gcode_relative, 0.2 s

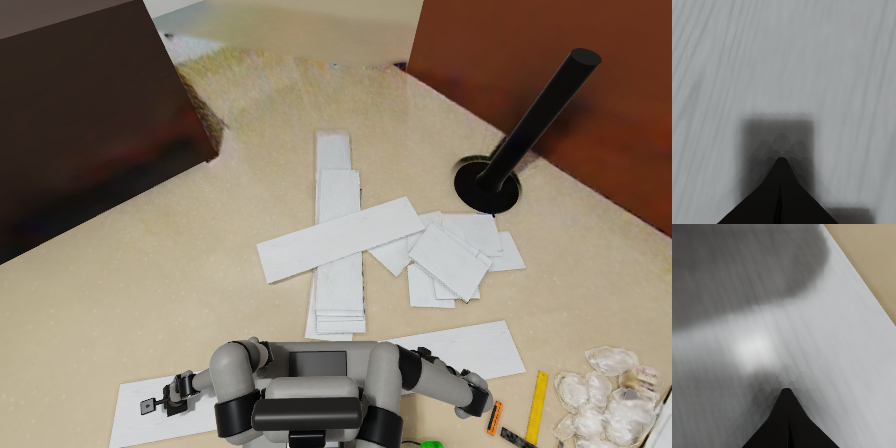R 139 -352 20, 22 71 -67, 96 -28 1, 0. L 4 561 20, -20 59 -79, 94 33 1, 0. Camera 34 -36 1331, 49 -3 -87, -2 -100 2

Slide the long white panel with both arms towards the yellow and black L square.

T1 G91 G1 X1.4 Y-6.4 Z0.7 A-0.4 B0.1 C-0.8 S0.0
T2 G91 G1 X0.1 Y-6.6 Z0.0 A-0.6 B-0.4 C1.0 S0.0
